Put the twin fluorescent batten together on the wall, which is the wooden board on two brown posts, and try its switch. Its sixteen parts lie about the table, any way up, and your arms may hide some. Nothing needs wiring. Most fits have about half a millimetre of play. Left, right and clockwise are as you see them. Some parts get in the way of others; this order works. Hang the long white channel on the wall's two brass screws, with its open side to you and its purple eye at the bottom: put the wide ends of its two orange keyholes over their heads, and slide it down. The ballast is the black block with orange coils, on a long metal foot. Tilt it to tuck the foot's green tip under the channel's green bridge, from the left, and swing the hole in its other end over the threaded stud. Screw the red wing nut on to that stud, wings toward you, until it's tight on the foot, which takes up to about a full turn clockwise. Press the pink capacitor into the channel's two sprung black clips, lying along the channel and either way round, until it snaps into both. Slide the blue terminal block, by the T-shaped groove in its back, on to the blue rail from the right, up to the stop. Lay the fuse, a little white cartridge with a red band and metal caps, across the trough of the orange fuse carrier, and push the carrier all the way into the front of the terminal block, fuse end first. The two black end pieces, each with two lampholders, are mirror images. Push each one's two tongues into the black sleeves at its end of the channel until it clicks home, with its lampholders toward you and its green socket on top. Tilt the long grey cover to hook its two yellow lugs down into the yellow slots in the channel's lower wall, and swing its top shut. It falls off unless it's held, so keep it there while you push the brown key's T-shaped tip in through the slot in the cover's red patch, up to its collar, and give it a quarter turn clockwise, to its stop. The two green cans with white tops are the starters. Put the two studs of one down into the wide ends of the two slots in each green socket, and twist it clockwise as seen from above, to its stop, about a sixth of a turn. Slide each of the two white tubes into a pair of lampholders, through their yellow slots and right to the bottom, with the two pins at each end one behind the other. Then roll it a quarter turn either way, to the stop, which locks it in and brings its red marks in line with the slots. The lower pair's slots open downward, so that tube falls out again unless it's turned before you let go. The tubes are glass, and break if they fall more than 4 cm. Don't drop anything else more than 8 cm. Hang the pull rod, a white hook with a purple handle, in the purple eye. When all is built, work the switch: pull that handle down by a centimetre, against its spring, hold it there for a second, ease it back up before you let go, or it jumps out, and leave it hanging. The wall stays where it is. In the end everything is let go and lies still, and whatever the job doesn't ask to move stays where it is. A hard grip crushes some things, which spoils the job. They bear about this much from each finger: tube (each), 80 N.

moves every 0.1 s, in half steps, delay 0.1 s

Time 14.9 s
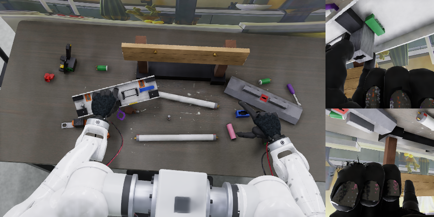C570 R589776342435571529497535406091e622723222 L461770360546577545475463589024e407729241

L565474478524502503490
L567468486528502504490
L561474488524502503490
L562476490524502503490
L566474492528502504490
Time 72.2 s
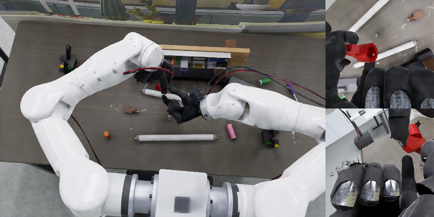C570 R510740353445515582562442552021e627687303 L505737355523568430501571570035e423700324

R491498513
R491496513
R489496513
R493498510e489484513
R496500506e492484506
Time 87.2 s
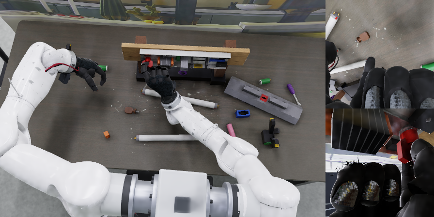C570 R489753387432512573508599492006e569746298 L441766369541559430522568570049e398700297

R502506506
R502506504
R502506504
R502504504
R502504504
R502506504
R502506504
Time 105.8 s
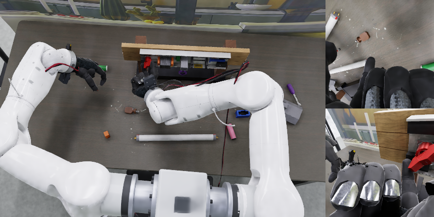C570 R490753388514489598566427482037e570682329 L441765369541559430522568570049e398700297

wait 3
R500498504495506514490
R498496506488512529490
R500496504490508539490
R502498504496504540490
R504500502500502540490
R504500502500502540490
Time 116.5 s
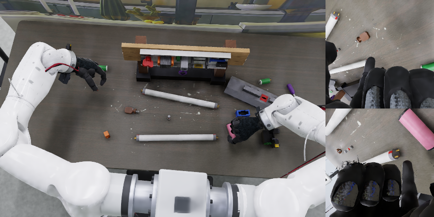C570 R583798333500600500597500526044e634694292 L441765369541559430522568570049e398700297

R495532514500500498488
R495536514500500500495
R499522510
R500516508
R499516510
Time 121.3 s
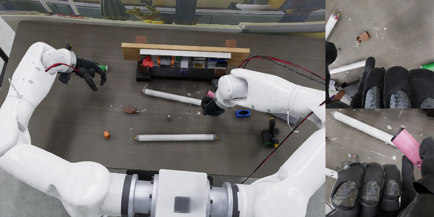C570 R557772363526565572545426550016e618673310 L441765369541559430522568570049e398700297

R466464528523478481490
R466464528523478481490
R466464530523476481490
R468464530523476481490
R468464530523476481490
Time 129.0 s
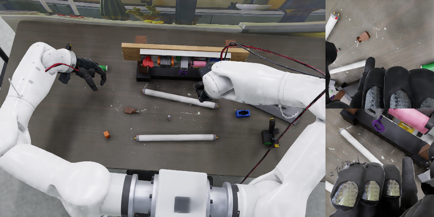C570 R550751375518541589522410537029e607656312 L441765369541559430522568570049e398700297

R513496489479522523500
R513496489479524525500
R513500491481524525500
R515504491483524525500
R517508489485526525500
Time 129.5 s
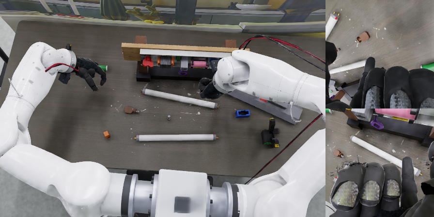C570 R554750372525561575549425544029e615661307 L441765369541559430522568570049e398700297

R517510489485526525500
R515512491488528527500
R516514493490528527500
R518518493490528527500
R518518493490528527500
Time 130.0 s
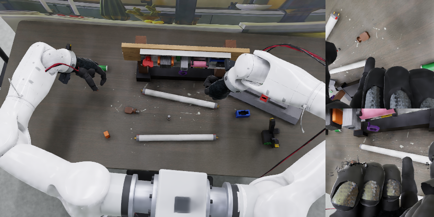C570 R558752369526575560575445537029e624668302 L441765369541559430522568570049e398700297

R520516493490528527500
R517516491490528527500
R517518491491528525500
R517518491491528525500
R517520489491530525500e526538464
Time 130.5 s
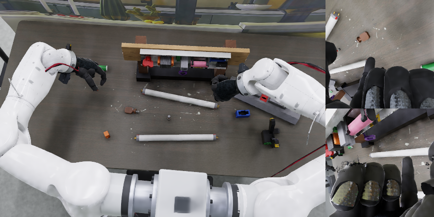C570 R563756367520586547593468519029e632676294 L441765369541559430522568570049e398700297

R517520491491530523500e524538465
R515522489491532523500
R515522491491532523500
R517524489491532521500
R517524489493534518500
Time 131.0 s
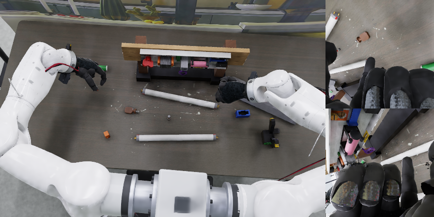C570 R567761365514593535599488493029e637683285 L441765369541559430522568570049e398700297

R517524489493534518500
R517524487493532518500
R517524489493532518500
R517526487491534521500
R517528487491534519500
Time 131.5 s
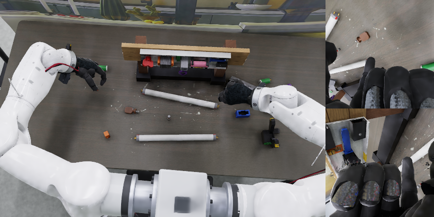C570 R572766363505597525592506460029e641687277 L441765369541559430522568570049e398700297

R517530487491534517500
R517530487491532517500
R519532489489532517500
R519536489487534515500
R519538489487536513500
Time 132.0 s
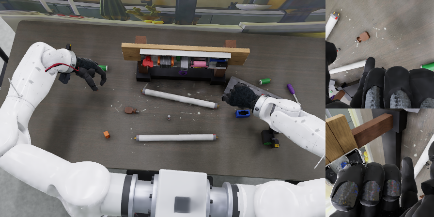C570 R577772362497598518576514436029e642690273 L441765369541559430522568570049e398700297

R519540489487534513500
R519540489485534513500
R521542491485534513500
R519542491487534511500
R519542491485534511500
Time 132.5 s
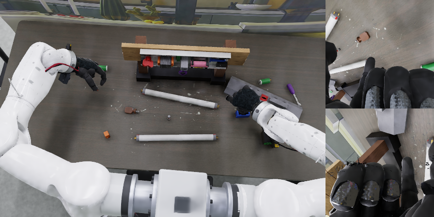C570 R583782360488599508547512412029e641692272 L441765369541559430522568570049e398700297

R517542489485534513500e498520502
R518538493487530511500e498520500
R516532493488526509500
R512524497490520507500
R506514496494510504500
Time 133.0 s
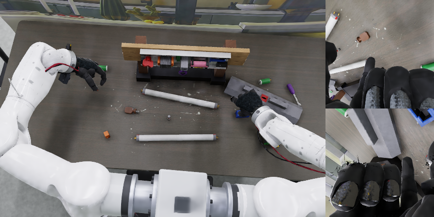C570 R587790359479598500522505403029e641695273 L441765369541559430522568570049e398700297

R506512498496510502500
R506514498496512502500
R506516498494512504500
R506514498494512504500
R508514498496512504500
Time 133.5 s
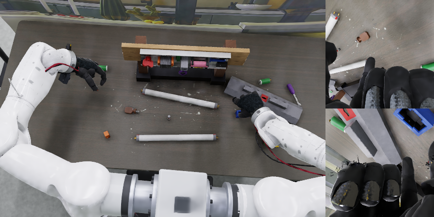C570 R588793358476597499513502401029e641696274 L441765369541559430522568570049e398700297

R504512498496510502500
R502508498
hold
hold
hold
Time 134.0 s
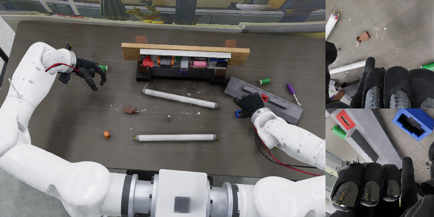C570 R589795358475597498508500400029e640697275 L441765369541559430522568570049e398700297

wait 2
R502518500500500500507
R506534500500500500507
R508540498
R508534498
R506528498
R504516498
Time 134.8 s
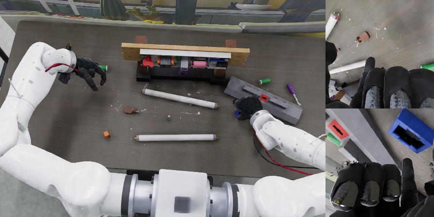C570 R590801358475597499508501400035e639700278 L441765369541559430522568570049e398700297

R504514498
R502514500
R504518500
R504516500
R504516498
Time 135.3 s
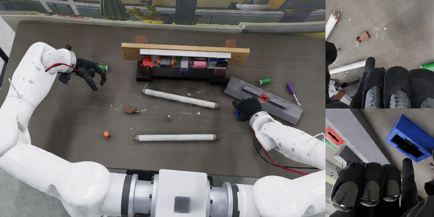C570 R591805358475597499508500400035e638701280 L441765369541559430522568570049e398700297

R502514498
R502508498
hold
hold
hold
R500500500500500500464
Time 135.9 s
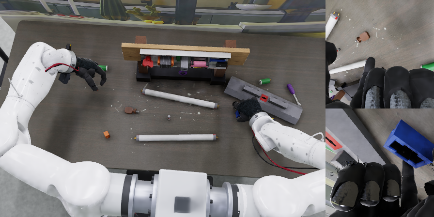C570 R591807358475597498508500400035e638702280 L441765369541559430522568570049e398700297

R502500500500500500464
R500500500500500500483
R500500500500500500483
R500500500500500500483
R500484500
R500466500
R498454502
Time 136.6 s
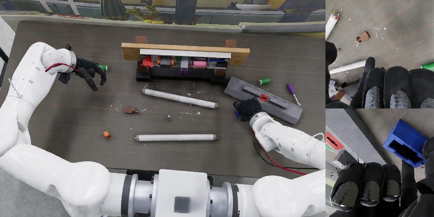C570 R592804358475597498507500400021e638701279 L441765369541559430522568570049e398700297

R498452502
R496468504
R496486504
R496496502
hold
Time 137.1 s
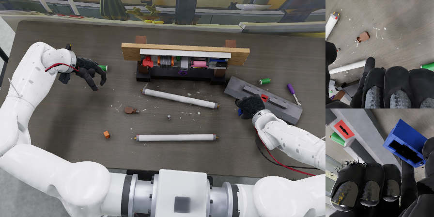C570 R591798358475597498508500400021e640698276 L441765369541559430522568570049e398700297

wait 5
R498492504499488490490
R496484508499478478490
R495476512500474474490
R491478513502474474490
R491478513502474474490
R491480511501474476490
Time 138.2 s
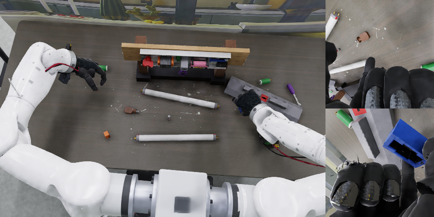C570 R591794360496600496527497404021e640696278 L441765369541559430522568570049e398700297

R491478511501474476490
R493480510500472474490
R491480511500472474490
R491480513500474474490
R491478511500474474490
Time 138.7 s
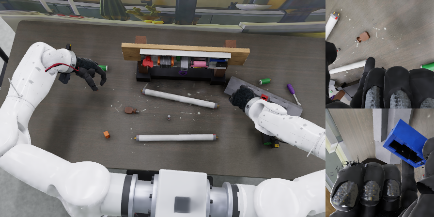C570 R589789363521598498548488413021e639693282 L441765369541559430522568570049e398700297

R491478511500474474490
R491480511500474474490
R491480511500472474490e495498514
R493480510500472474490e495498512
R491480513501474476490
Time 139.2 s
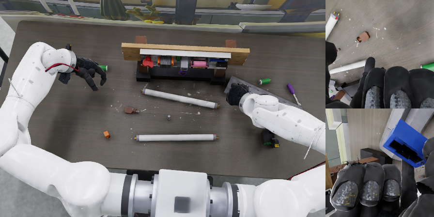C570 R588784365544590506563474427021e637691286 L441765369541559430522568570049e398700297

R489480511500474474490
R491478511502472474490
R491480511500472474490
R492482508500474474490
R491480511500474474490
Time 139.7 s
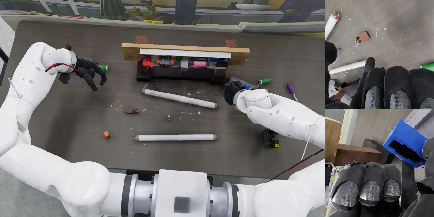C570 R586779368561577520571459443021e635688291 L441765369541559430522568570049e398700297

R492482508500472474490
R491480511500472474490
R492482508500474474490
R491480511500472474490
R492482508498472474490
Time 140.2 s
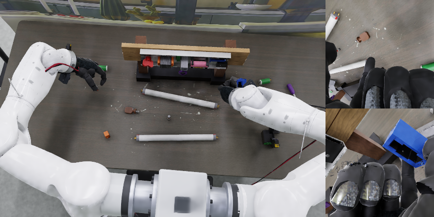C570 R584773371571558539570440462021e631684296 L441765369541559430522568570049e398700297

R492482508498474474490e487488517
R492482508500474474490e487486517
R490482509500472474490
R490482509500472472490
R492482508500474474490
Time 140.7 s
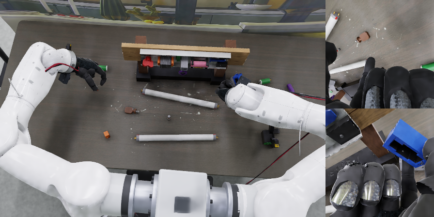C570 R583768374572540557560424477021e627679301 L441765369541559430522568570049e398700297

R492482506498474474490
R494482506498474472490e469452524
R494482508500472472490e463446524
R497480510500472472490
R498482508500474472490
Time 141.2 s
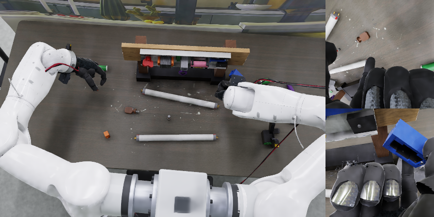C570 R581762377564523574544411490021e620669306 L441765369541559430522568570049e398700297

R496482508500474472490
R496484508498474472490e453446517
R496482508498474472490e447442515
R497480510500472472490
R498482508500472472490
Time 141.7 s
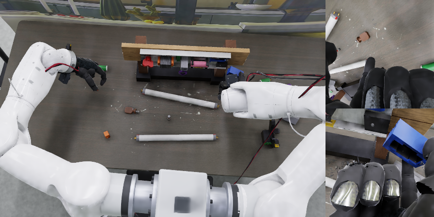C570 R579758379550510586525403497021e611659310 L441765369541559430522568570049e398700297

R498482508500474472490
R498482508500474472490
R496482508498474472490e442458503
R500490504499486484490e460472502
R502496502500496494490
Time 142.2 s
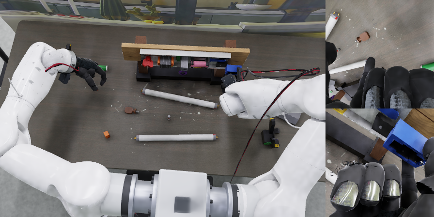C570 R578753382530501595502400500021e600650312 L441765369541559430522568570049e398700297

R504502498
hold
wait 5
R500500508
R501500516
R503500520
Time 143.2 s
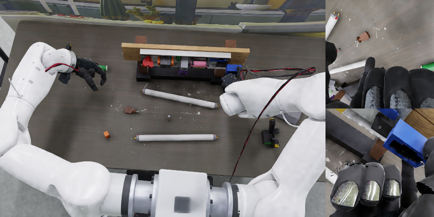C570 R578753383529501596501400500021e598648312 L441765369541559430522568570049e398700297

R501502518
R501502514
R501502514498500500490
R501502516
R501500516
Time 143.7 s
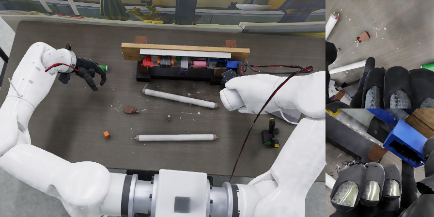C570 R578753386529502596501400501021e597649313 L441765369541559430522568570049e398700297

R500500508
hold
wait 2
R500500504
R500500506
R500500508
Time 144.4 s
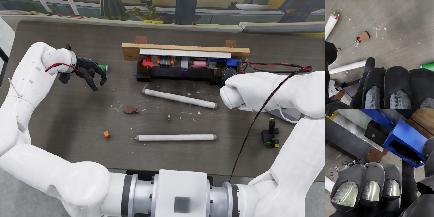C570 R578753388529502596501400501021e596649313 L441765369541559430522568570049e398700297

R500502508500498502490
R500502506
R502504504
R500504502
R500506502
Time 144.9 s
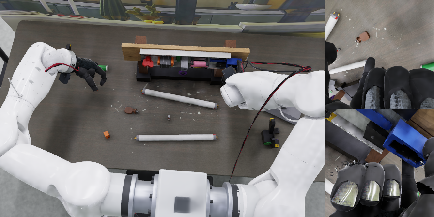C570 R578754389529502596502400502021e596650313 L441765369541559430522568570049e398700297

hold
hold
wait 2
R492500498
R484500499
R478500499
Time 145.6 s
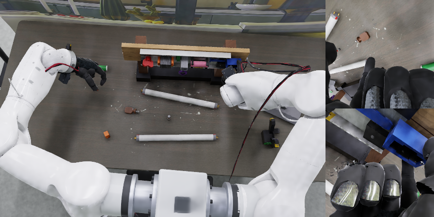C570 R577754389528501596502400501021e596650314 L441765369541559430522568570049e398700297

R480500499
R480500499
R480498499
R480498499
R476498501
